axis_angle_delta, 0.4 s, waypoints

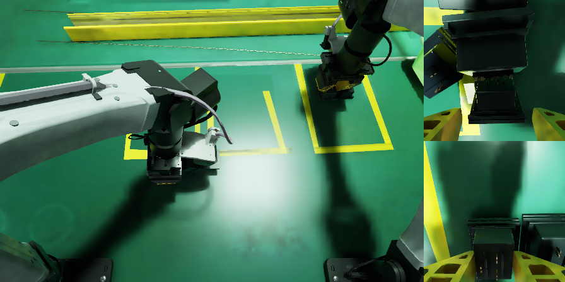R 428 -286 35, -3 0 -100, 6 -100 0, 27. L 227 110 50, -3 14 -99, -100 -6 2, 56. Camera 52 13 563, 39 0 -92, 0 -100 0

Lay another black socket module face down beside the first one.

right position: 0.2 -0.1 -0.1; rotation: 0.06 -1.00 0.05 0.4; gripper: 0.0
left position: -0.1 0.4 -1.8; rotation: 0.30 0.01 0.95 1.5; gripper: 5.6
